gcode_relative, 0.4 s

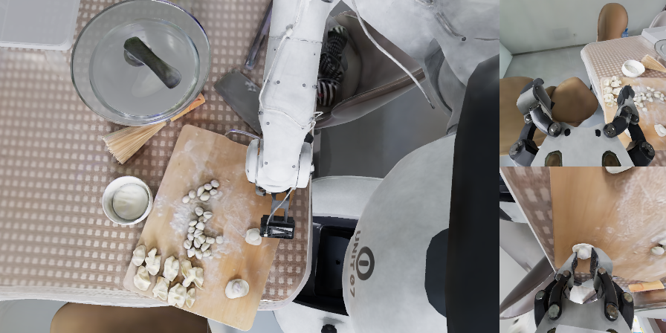R 227 -146 17, 0 0 -100, 100 9 0, 23. L 357 247 209, 96 -14 -24, -15 -99 0, 120. Camera 252 6 910, 3 -20 -98, -99 -15 0

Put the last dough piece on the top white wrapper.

T1 G91 G1 X2.6 Y-8.6 Z37.1 A0.0 B0.0 C0.0 S26.6
